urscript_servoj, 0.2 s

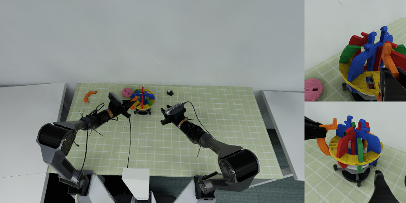R joints 24 83 -30 -22 -31 15, 343 -104 173, 77 54 -34, 57 -82 1, 30. L joints -15 97 -39 42 -48 -24, 384 82 161, 68 -69 -25, -71 -70 1, 8. Camera -128 -32 944, 55 0 -83, 3 -100 2
servoj([0.4207, 1.4454, -0.5156, -0.3901, -0.5382, 0.2564]) # right
rq_move(180) # right
servoj([-0.2623, 1.6997, -0.6761, 0.7267, -0.8399, -0.4162]) # left
rq_move(235) # left

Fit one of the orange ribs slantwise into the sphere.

rq_move(179) # right
servoj([-0.2761, 1.7097, -0.6851, 0.7105, -0.8342, -0.4001]) # left
rq_move(255) # left
